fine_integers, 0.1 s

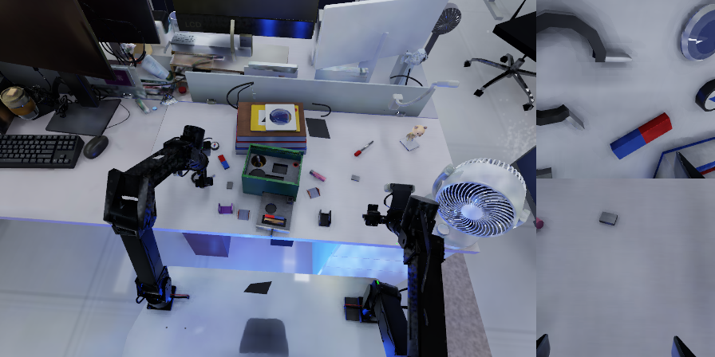R 251 -331 158, 70 -1 -71, -1 -100 -1, 71. L 431 229 56, 39 -13 -91, 92 14 38, 83. Camera -137 9 932, 52 1 -85, 5 -100 2
25095,-33075,15768,-29067,223,-11916,7137,43125,22894,5600,18217,20460,2375,8276

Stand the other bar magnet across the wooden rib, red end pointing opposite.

25156,-33138,15857,-29077,241,-11977,7062,44208,22062,4912,16794,21569,250,8178
